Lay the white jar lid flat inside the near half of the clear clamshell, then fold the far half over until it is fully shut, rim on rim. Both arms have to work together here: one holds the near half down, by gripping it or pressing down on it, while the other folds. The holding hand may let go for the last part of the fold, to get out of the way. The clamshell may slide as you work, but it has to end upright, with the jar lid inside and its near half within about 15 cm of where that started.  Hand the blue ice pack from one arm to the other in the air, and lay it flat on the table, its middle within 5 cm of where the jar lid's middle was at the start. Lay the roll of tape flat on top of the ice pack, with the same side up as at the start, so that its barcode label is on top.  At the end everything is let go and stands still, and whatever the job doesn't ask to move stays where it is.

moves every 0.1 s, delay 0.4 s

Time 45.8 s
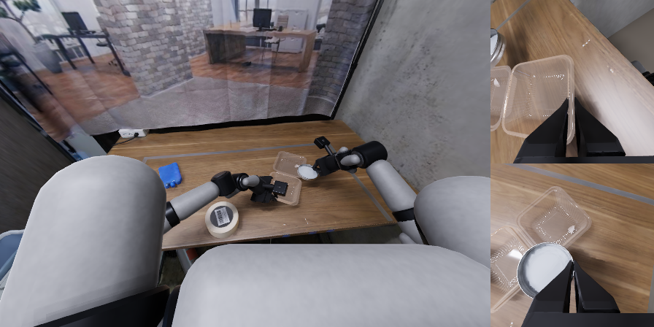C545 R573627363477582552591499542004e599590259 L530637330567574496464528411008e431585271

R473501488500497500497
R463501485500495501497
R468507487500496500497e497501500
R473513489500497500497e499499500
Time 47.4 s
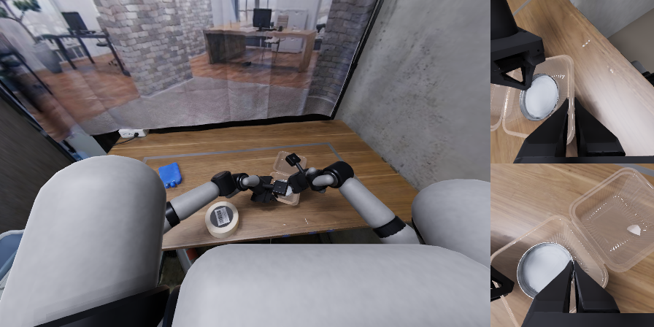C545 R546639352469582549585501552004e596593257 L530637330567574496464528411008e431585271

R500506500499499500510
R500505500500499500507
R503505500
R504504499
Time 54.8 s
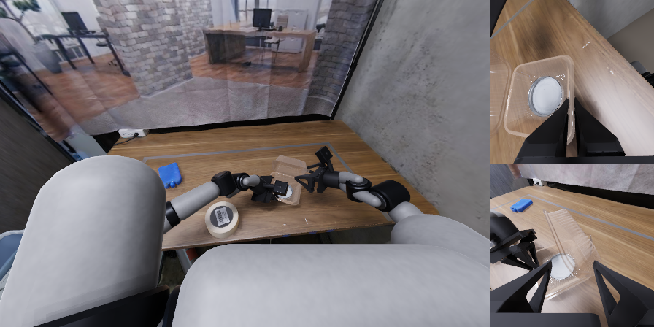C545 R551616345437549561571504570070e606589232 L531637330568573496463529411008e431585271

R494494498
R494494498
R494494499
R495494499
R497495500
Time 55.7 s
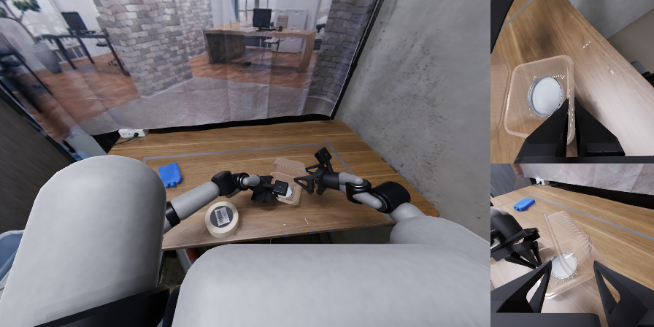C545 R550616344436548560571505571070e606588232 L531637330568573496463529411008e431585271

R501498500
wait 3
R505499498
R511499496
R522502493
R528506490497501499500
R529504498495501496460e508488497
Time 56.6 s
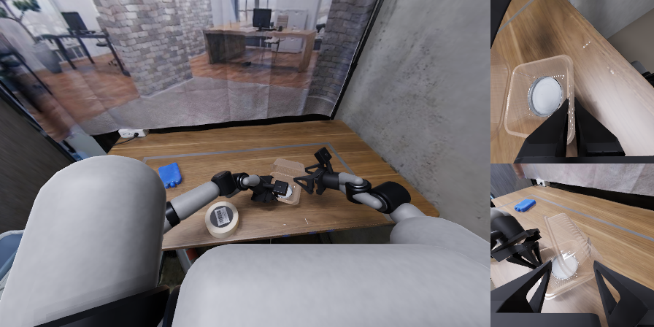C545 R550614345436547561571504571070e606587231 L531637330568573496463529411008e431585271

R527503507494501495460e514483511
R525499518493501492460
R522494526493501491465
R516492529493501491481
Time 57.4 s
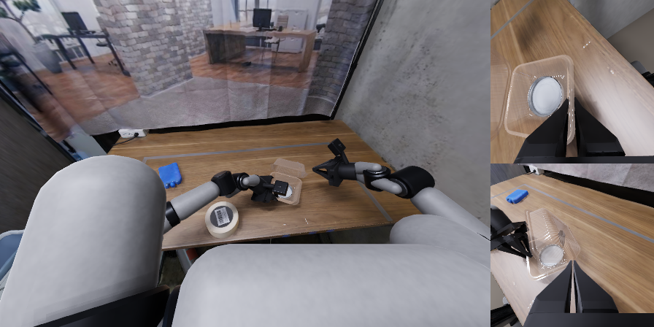C545 R564611350441559555570504571000e613578239 L531637330568573496463529411008e431585271

R477496518498502494500 L493482502
R484498512499502496500 L486475506500497499500
R491499507500502497500 L480469512499494499500
R499503501500502497500 L473473518497489499500
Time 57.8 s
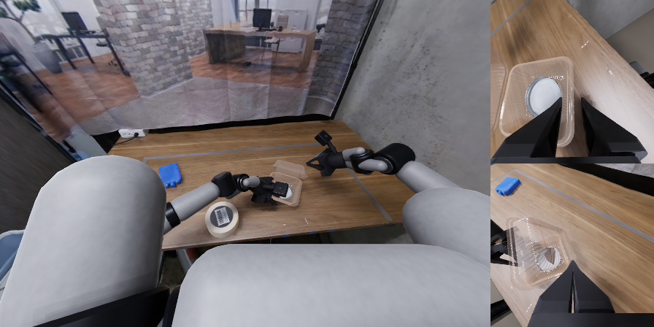C545 R557612357446568550570503571000e614572253 L530638329567574495463527411034e430584271

R500507494 L473478520496487499500
R503505496 L481486516498490499500
R499508491500501500500 L482485516498489498500
R497509487501502501500e505497489 L477482519496485497500
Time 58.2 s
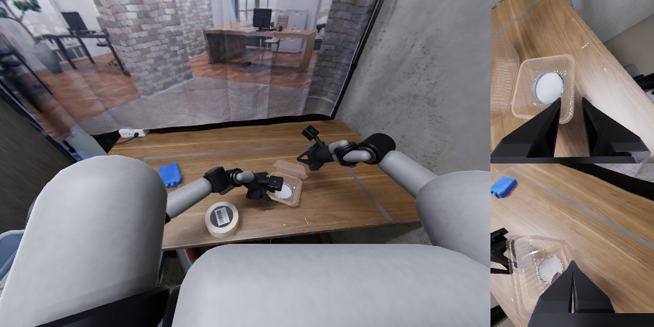C545 R551611359449570550571502571000e612573260 L523629332568573497470524408035e426580270

R497509487e506494491 L479486519498488499500
R496512485501501500500 L479489513498488498540
R490514480502501502500 L476488512497484497540
R487520475502501503500 L469490512498481497540
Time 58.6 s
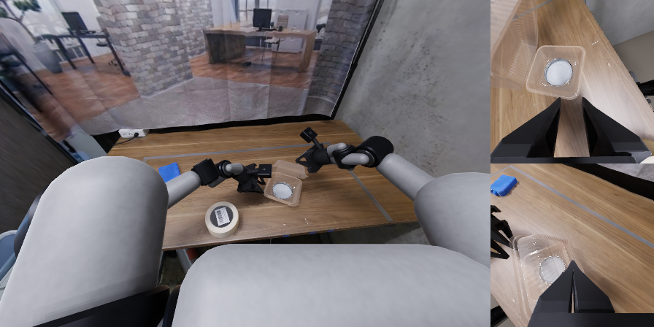C545 R548611357448568552571501570000e612574258 L513625338569572504487517402035e421577268

R490522478502501502500 L470494506498481497522e483483485
R493523482502501501500e503498488 L471498500497481497510e483481484
R496523484e504495492 L469496502498481497500
R501523487 L469495503499481497500
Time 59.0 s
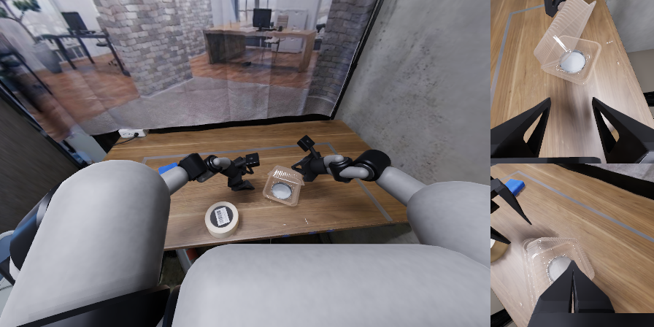C545 R543615349445564554571502570000e613574252 L503621344570570516508513401080e417574264

R502520492 L470498501498482497500
R502517495 L470499500497482497500e487474490
R504514498e502494502 L470497501498481497500e488469494
R505510500e504490505 L470496502498482498500
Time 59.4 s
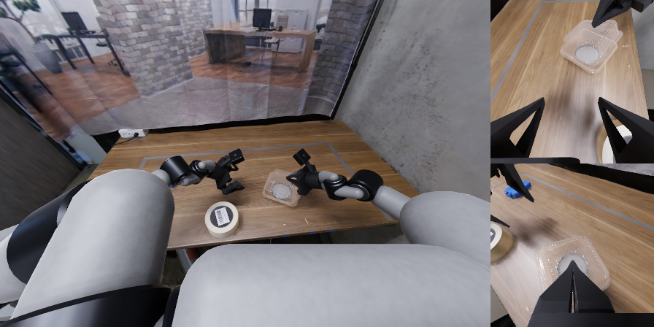C545 R539622343444561556571501570000e613576248 L491621344568567531536508407088e411567258

R507508500 L471495502498482498500
R508505502 L471496501498482497500
R506506500 L471496502499482498500
R506506500e503490505 L470496502498482498500
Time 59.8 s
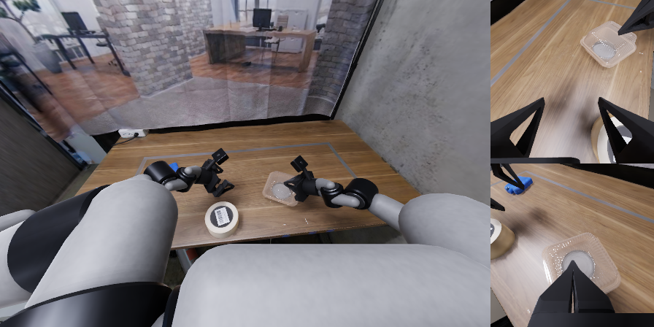C545 R537626341442560555571502571000e613576247 L479621345560566545559501419088e407558254

R506506500e504487506 L470495502498482497500
R506505500 L469496502498481498500
R504503501 L468497502498481498500
R502502500 L468496504498481498500
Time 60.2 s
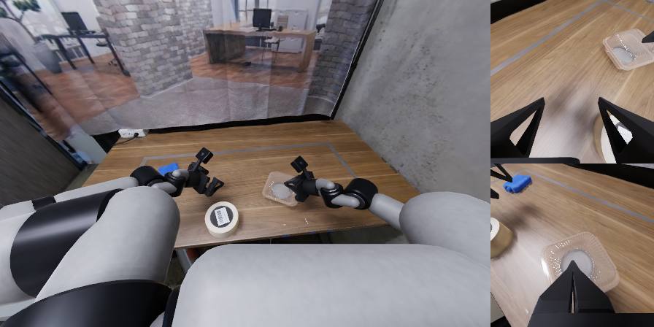C545 R538626341443560556571502570000e614574248 L467621345550565557578494438088e404547253

R502502499e503489506 L467494506498481498500
R502501500e503487507 L468493505499481498500
R502501499 L467494504499481498500
R502501499 L468494504498481498500
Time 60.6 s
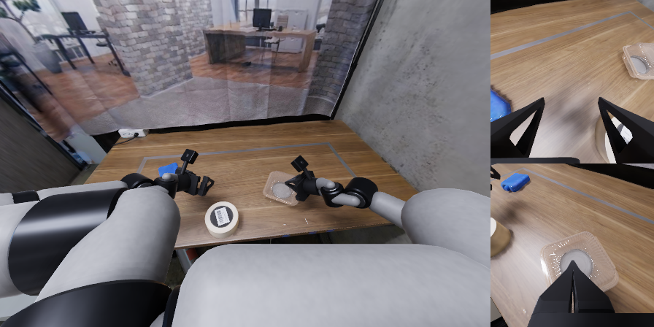C545 R539626342444561556571501570000e615571250 L455622344538566565591487461088e404537254

R501501499 L468494505498481498500
L469493505498481498500
Re503488506 L468494504498481498500
Re503487507 L468493504499481497500
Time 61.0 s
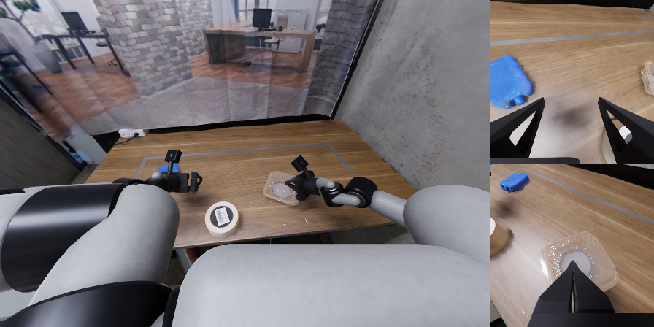C545 R539626342444561556571500570000e615569251 L443622345523567571597481487088e405532254

L468494504498481497500
L469494503498482498500e502497497
L474493504499484498500
L482493504499488499500
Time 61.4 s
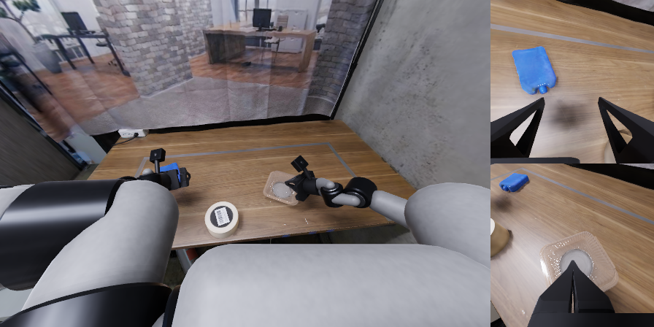C545 R539626342444561557571500570000e616568252 L430621345507569572596476513088e405530254

Re504492506 L488502496497492500500
Re504491507 L488508491495491499500
L490499500498492499500
L492496501499495500500e504496501
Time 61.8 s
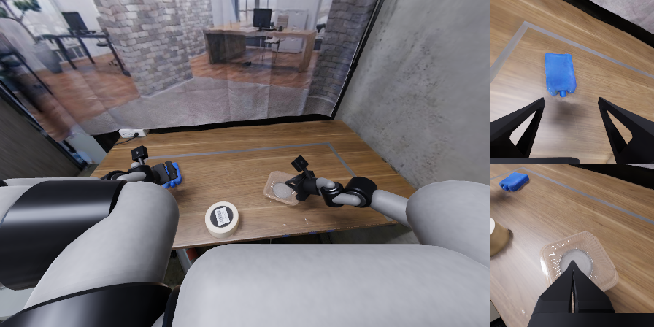C545 R539626342445561556572500570000e616566253 L418616349493569572590474534088e406527255

L494497501500495500500
L495496501500496500500
Re503491507 L495496501499497500500e503498499
Re503490507 L495497501499496499500e503499499
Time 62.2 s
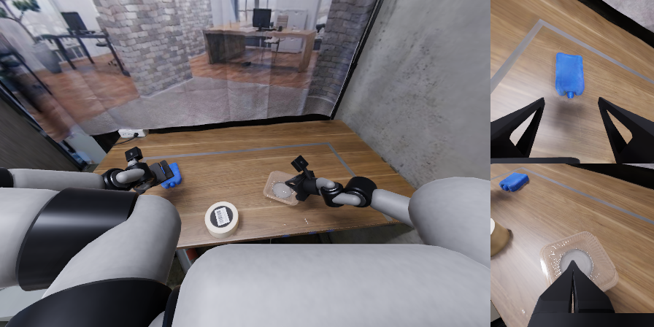C545 R539626342445561556571500570000e616565254 L415620346489573568586473544088e407523258

L493497501499495500500
L496496502
L499497501
L500496502
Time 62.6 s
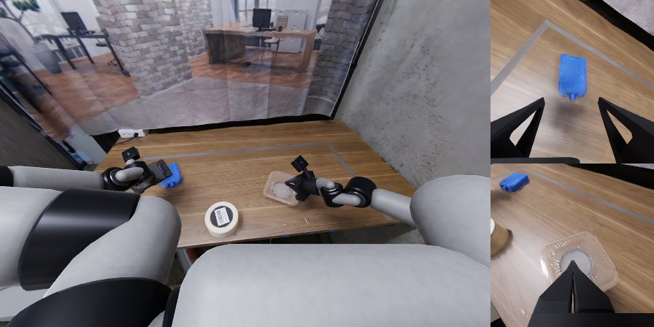C545 R539626342445561557572500570000e616564254 L412620346486573566583472549088e408523259

L500496502
L500496502
L500496502
L500497502
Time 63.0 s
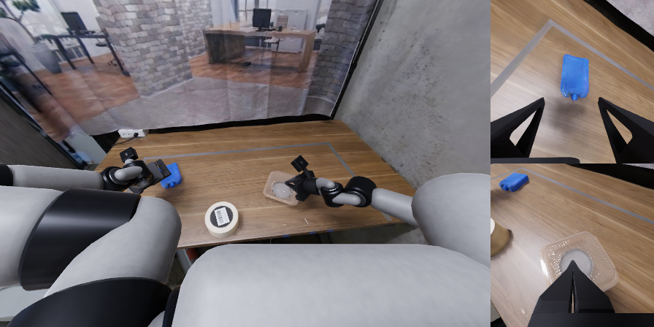C545 R539626342445561556571500570000e616563255 L412620346485574566582472550088e408522259

L501498501
L501498501
hold
hold
R501498499
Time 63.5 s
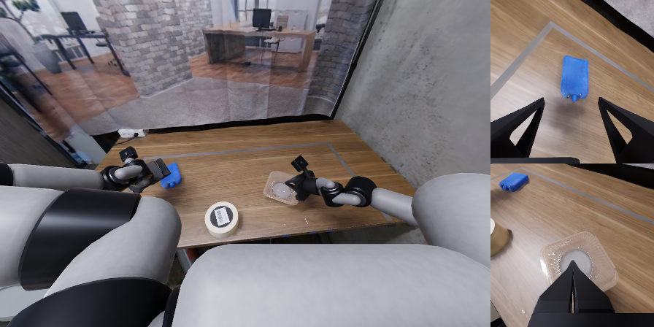C545 R539626342445561556571500570000e616563255 L411619347484573566582472550088e408522259

R501494499
R500485499
R498475499
R496464503501498501500
R493454507503496501500e504464509
R490455517504491501540e501470513
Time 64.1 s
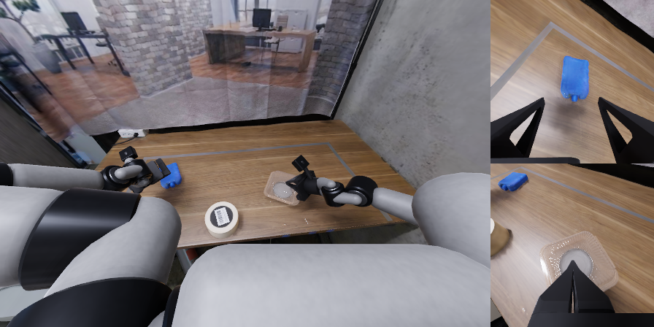C545 R540626342446563556572501569000e617560255 L411619347484573566582473551089e408522259

R486460522503486502540
R483467528503482503540
R482470531503480503540
R486478521503488502540
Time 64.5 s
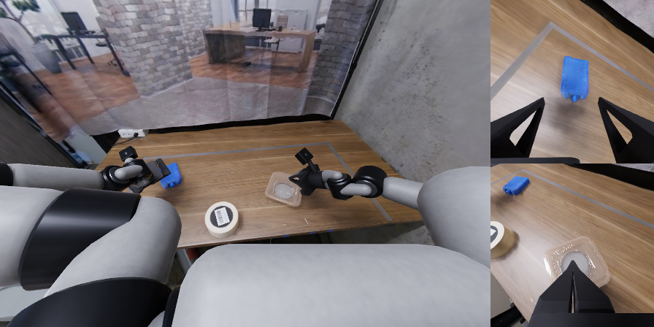C545 R540615343444564553569501572009e618553258 L411619347484573566582473551089e408522259

R485477520503487503532
R481475524503482503516
R487478521503488502505
R484475520504488502500
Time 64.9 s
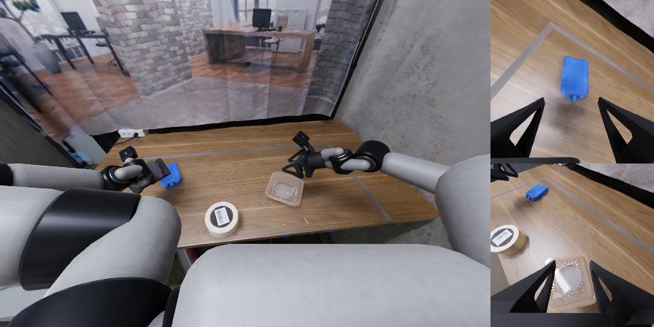C545 R537607353432562540553503585074e616553264 L411619347484573566582473551089e408522259

R483477519503484502500
R486479520503486502500
R484478515504488502500
R485480513504489502500
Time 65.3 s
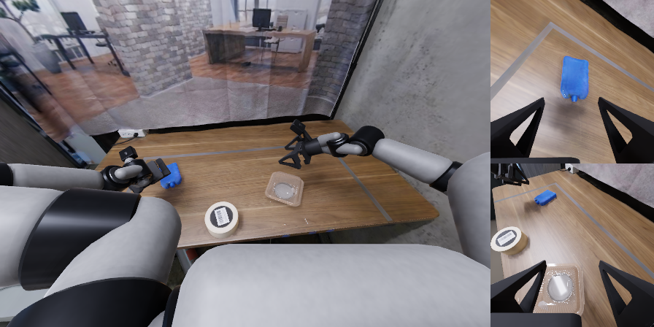C545 R533603360425560527537504593089e612556271 L411619347484573566582473551089e408522259

R487483512503490501500
R488484509503491501500
R488484507503492501500
R490487504503494501500
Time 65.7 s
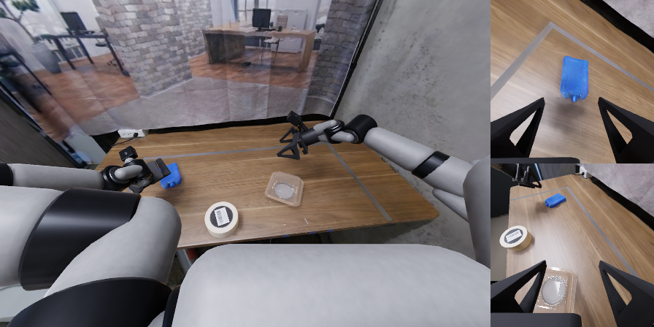C545 R531599367421559517524504597089e607558277 L411619347484573566582473551089e408522259

R491487504503494501500
R491487505502493501500
R492486506503493500500
R491486505503494500500
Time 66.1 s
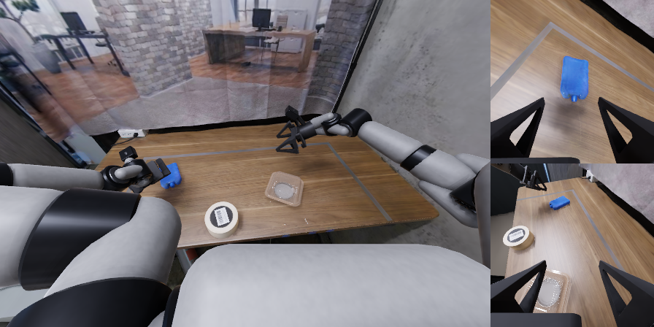C545 R530597370420558512517503599089e604558282 L411619347484573566582473551089e408522259

R492487503503496500500
R494489501503497500500
R494490500503497500500
R494490500503497500500
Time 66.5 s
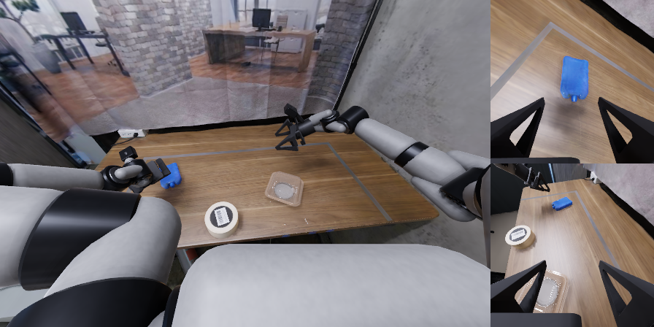C545 R529596372419558507511504599089e602558284 L411619347484573566582473551089e408522259

R495490500503497500500
R495490500503497500500
R495493500
R497496499
R498498499
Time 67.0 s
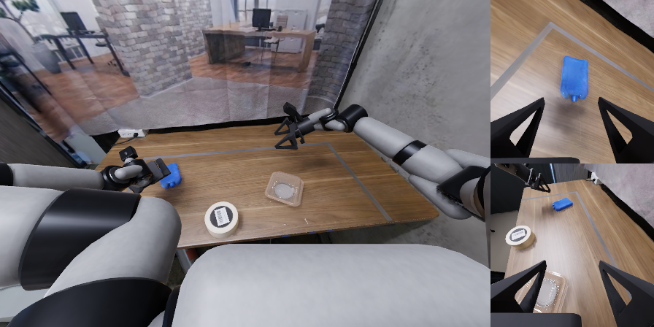C545 R528595372419558507510503599089e601558285 L411619347484573566582473551089e408522259

hold
hold
hold
L502499501500500499500e499501499
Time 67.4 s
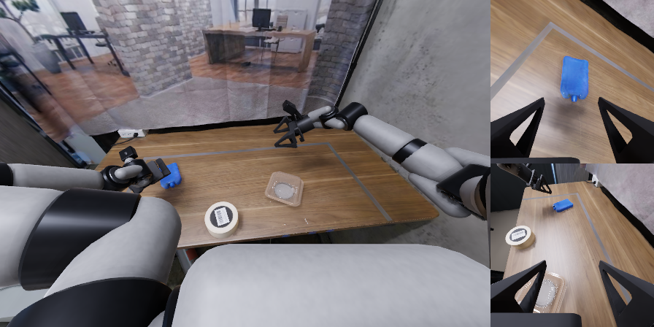C545 R527594373419558507509501600089e601558285 L411619347484573566582473551089e408523259

L506499504501502499500e498504498
L512498509503505498500e496508496
L519495514504508497500e495514494
L523494517506511497500e493519492
L527489523508512497500e493523492
L530486526509514497500e494528492
L533484527510515497500e495532492
L533482527511515498500e496537493
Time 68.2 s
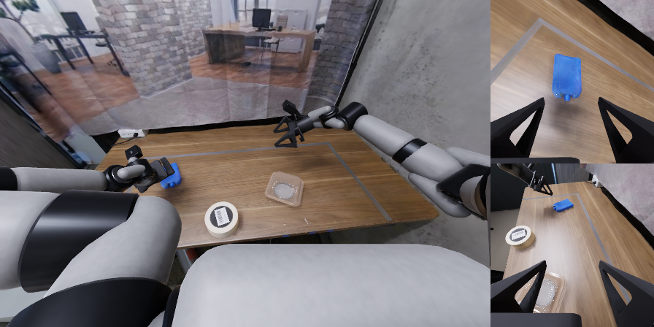C545 R527594373419558507509501600089e601558285 L418619350492571570585468542089e406528257

L534476530513514498500e499539495
L530475529514514500500e502542496
L526482524512512502500e506546498
L521481525511510503500e510548500
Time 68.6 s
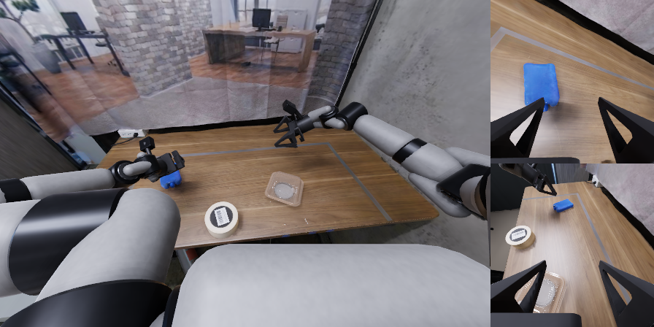C545 R527594373419558507509501600089e601558285 L430613361509562578590462520089e404541254

L517474528512508504500e515548504
L511473529513505505500e519547507
L508479527510503505500e524547510
L503483525508500505500e529545513
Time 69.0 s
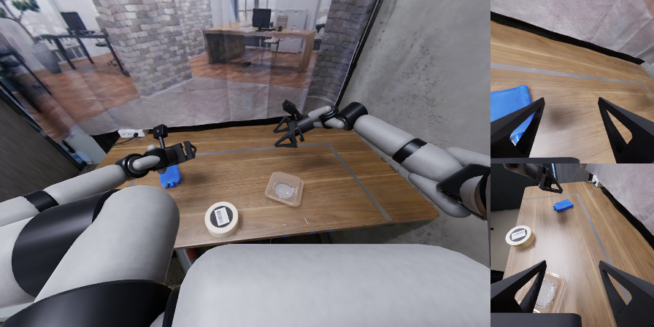C545 R527594373419558507509501600089e601558285 L440606371521550584593464498089e407558254

L498483525507498505500e532541516
L495488523504496504500e536537519
L492494521502494502500e539533521
L492497519500493501500e542529522
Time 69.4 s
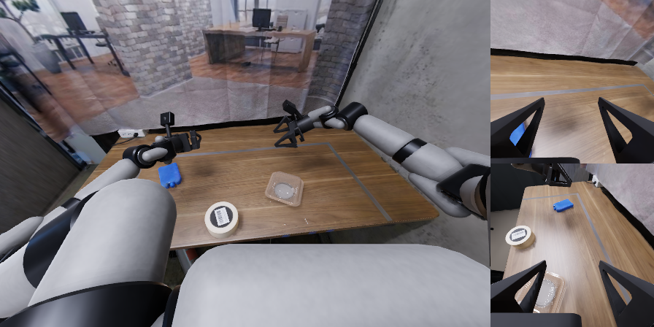C545 R527594373419558507509501600089e601558285 L442597382520539590596475490089e415577257

L493502516497492500500e543524523
L495506513495492498500e544518524
L497509510494492497500e543514523
L499512507493492496500e542509521
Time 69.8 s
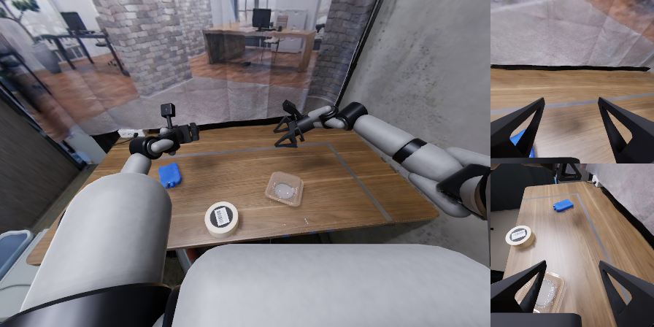C545 R527594373419558507509501600089e601558285 L438594390509538592598482498089e430590265

L503514505492493494500e540505520
L506515503492494494500e538502519
L508515501492496494500e535499517
L511514499492497493500e530498514
